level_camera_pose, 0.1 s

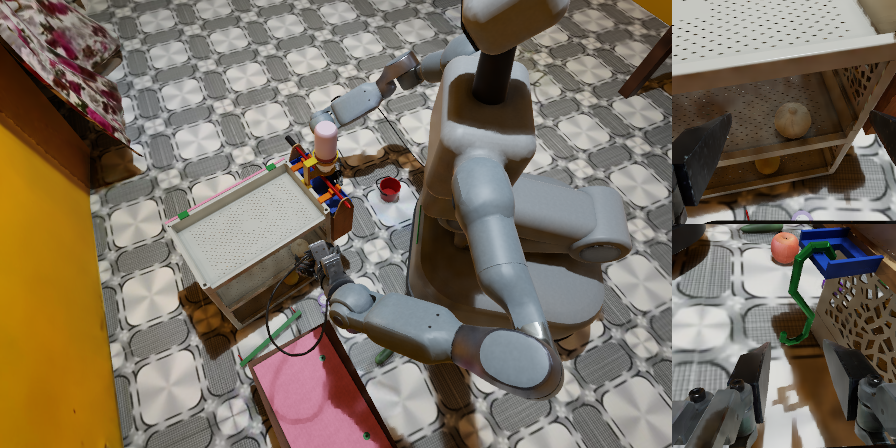R -6 1193 789, 16 49 -86, -95 -18 -27, 36. L -74 968 477, -37 56 74, 89 0 45, 87. Camera 1366, 0 87 50, 100 0 0
R498798447516549414405482473036 L481742369463556574589500545087

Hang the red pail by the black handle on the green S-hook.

R498798448516550415406482472037 L481742369463556574589500545088
